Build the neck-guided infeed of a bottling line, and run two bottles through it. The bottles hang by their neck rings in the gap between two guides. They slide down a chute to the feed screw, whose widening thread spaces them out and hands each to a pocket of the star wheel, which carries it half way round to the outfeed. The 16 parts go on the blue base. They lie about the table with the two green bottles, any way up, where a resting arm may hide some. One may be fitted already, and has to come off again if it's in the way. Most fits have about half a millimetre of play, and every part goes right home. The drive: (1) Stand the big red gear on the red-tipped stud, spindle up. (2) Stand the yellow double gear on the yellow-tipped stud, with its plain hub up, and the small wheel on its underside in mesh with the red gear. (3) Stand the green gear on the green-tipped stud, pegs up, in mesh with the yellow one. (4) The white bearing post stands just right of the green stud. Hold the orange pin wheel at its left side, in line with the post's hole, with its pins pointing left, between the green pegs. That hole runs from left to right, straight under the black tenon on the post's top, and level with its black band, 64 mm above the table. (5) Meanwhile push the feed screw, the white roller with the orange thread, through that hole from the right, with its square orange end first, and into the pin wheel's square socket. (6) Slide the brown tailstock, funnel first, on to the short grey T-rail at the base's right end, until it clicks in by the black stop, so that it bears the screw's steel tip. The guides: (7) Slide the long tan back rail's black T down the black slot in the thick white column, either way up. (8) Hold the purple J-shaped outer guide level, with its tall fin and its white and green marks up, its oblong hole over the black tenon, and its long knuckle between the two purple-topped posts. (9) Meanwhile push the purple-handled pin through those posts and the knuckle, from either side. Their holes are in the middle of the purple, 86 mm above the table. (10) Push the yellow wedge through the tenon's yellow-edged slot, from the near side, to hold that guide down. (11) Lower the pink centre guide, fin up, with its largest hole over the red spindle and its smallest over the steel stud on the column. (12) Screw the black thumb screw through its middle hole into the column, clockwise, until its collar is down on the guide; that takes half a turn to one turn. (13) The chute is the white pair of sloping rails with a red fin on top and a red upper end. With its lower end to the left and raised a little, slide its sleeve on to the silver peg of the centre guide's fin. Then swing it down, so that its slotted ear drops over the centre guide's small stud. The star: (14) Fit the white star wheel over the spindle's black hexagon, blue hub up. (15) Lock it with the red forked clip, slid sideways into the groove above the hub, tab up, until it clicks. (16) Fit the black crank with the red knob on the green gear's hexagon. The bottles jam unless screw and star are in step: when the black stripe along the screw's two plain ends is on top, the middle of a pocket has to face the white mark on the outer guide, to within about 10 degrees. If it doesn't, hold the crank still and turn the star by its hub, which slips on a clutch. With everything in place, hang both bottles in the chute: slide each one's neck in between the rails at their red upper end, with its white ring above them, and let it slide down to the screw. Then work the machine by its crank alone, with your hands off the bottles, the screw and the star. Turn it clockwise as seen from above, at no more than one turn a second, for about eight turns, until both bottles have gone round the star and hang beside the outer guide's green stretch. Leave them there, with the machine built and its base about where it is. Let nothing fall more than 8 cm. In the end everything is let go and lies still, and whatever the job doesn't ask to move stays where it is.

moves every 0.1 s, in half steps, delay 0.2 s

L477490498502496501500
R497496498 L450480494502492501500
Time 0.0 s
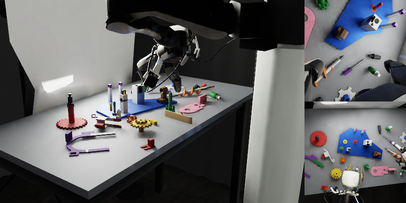C518 R515567636463592491410466527098 L509582564537588530427508567094

R497496498 L427478492503488500492
R497496498 L414482490504484501492
L418488488504484501495
L420494485504484501485
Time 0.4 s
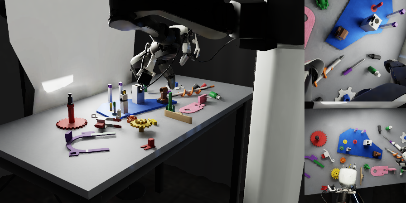C518 R515567636463592491410466527098 L501579563536587533424507565091

L419498487504484501487
L414500483500484503491
L440500487500488503500
L442500488502488501486
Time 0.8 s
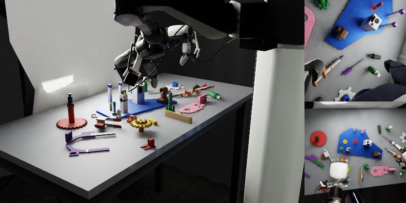C518 R515567636463592491410466527098 L485577562533586539418505557076

L432502489503486500487
L417500485504482501491
L439500486502486504500
L442502486500488503486
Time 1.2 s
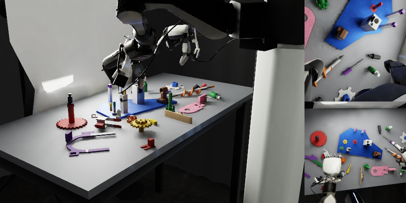C518 R515566636463592491410466527098 L476577561531584544414504551064

L432502489503486500487
L418502488504482501490
L414504486503480502489
L416506487503482502491
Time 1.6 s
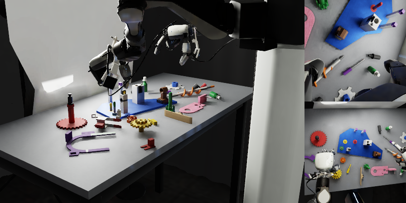C518 R515566636463592491410466527098 L465577560526583549410503543052

L422506489504484501495
L420508488504484501500
L419510487504484501500
L417510485503484502500
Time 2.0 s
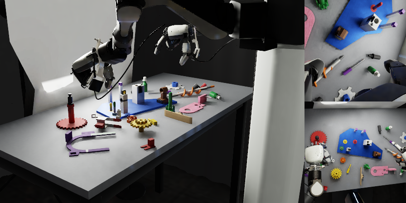C518 R515566636463592491410466527098 L450577558520581556405502532043

L419516487502484501500
L420522485502484501500
L435522488502488501500
L446532489499490502500
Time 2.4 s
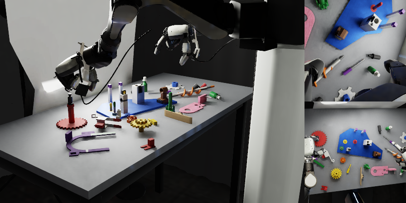C518 R515566636463592491410466527098 L435580557514578561402501521043

L454538492500492503500
L469532492499494502500
L481530496
L486528500499496502500
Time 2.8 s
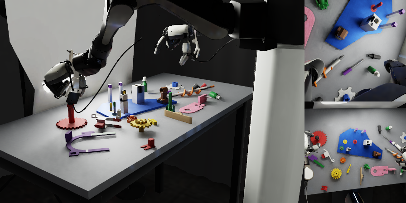C518 R515566636463592491410466527098 L426585556510576564401501515043

L488522499
L493520500499496502500
L494516501
L496516499
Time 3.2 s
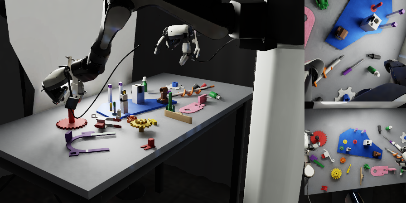C518 R515566636463592491410466527098 L424590556509577564401500513043

L496514499
L494514498
L494512498
L496510499
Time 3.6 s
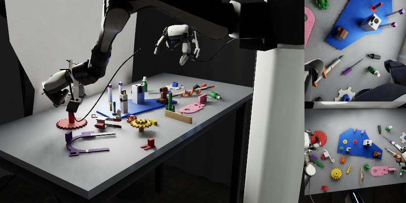C518 R515566636463592491410466527098 L424593557508576564401500512043

L496508499
L494506498
L493502495
L495500494
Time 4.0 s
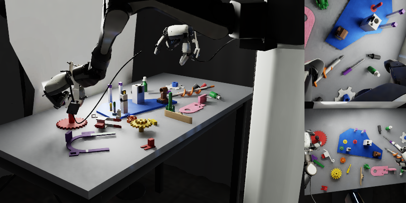C518 R515566636463592491410466527098 L424595558508577564401500512043

L495500494
L495500494
L495500494
L495498497
L497498498
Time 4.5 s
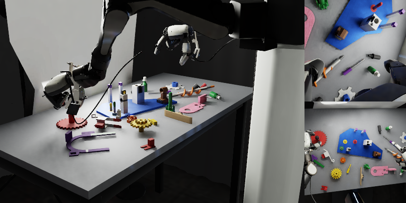C518 R515566636463592491410466527098 L424595558508577564401500512043

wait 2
L498512503
L497520508500498500500
L498518506
L503518510
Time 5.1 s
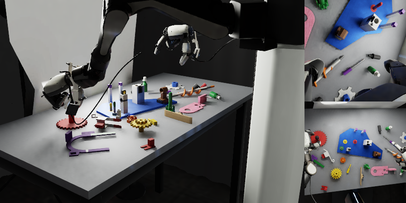C518 R515566636463592491410466527098 L423595558506577564401499511043

L503518507
L502514504
L502512504
L501512506
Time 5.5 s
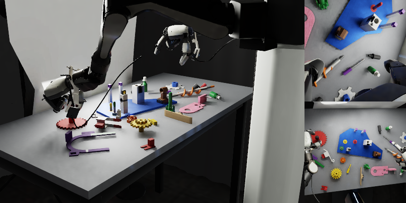C518 R515566636463592491410466527098 L423599559507577564401500510043

L499512504
L502510504
L503508502
L500508503
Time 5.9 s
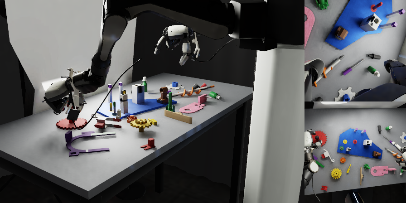C518 R515566636463592491410466527098 L423601560507577564401500510043

L502506501500500500460
L502502501500500500460
L502502501500500500475
L500502500500500500486
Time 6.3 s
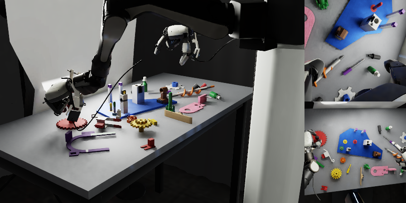C518 R515566636463592491410466527098 L423602560506577564401500510023

L500500500500500500486
L502500501500502500486
hold
hold
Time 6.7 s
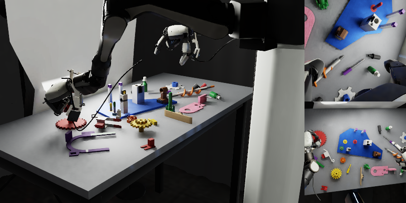C518 R515566636463592491410466527098 L423602560506577564401500510018

hold
hold
L502478501
L503454502501500498490
L504426505
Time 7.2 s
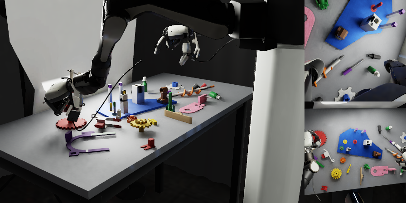C518 R515566636463592491410466527098 L423601560507577563401500511018

L501408506504500501490
L515400520506502499490
L531400536506504499490
L548428553510504497490
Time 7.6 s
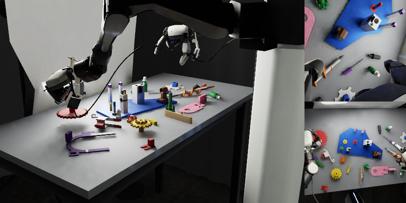C518 R515566636463592491410466527098 L425589561508578561401500514018

L554456558510506497490
L557474558505508496490
L540482543502506497490
L540486543504504498490
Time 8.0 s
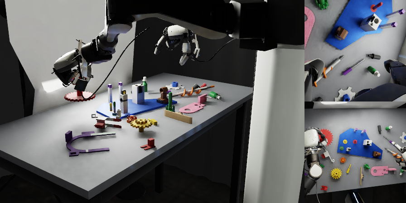C518 R515566636463592491410466527098 L434577571511577563402500518018

L547488551503506500490
L556486556500508500490
L542490542501506498490
L542490542504506498490
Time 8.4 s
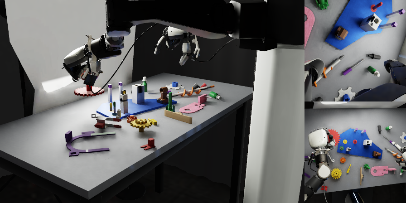C518 R515566636463592491410466527098 L440575577513577562402499521018

L544492546503504500490
L552490554502506501490
L542492542501506498490
L542492544501508498490
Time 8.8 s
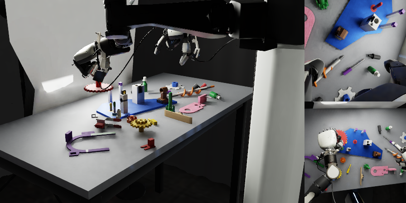C518 R515566636463592491410466527098 L448574585515577562403500523018

L543490547
L543488553502504501490
L555486561503508500490
L558484560501508498490
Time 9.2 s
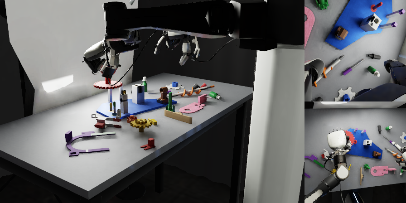C518 R515566636463592491410466527098 L456573594517577561404500527018

L547486551
L533512536502504501490
L521534522502504501490
L511534508
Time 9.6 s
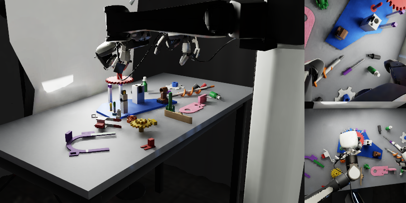C518 R515566636463592491410466527098 L467571605521576561405500532018

L503528502
L498524503
L497520500
L500518500
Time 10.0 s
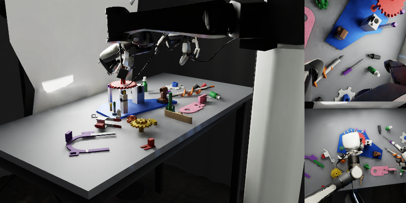C518 R515566636463592491410466527098 L468577606521576561405500532018

L500514503
L499512502
L499512502
L499512502
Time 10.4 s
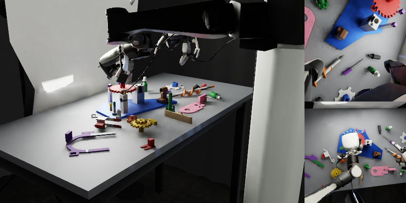C518 R515566636463592491410466527098 L468581605521577561405500532018

L499510502
L499508502
L499504502
L499504502
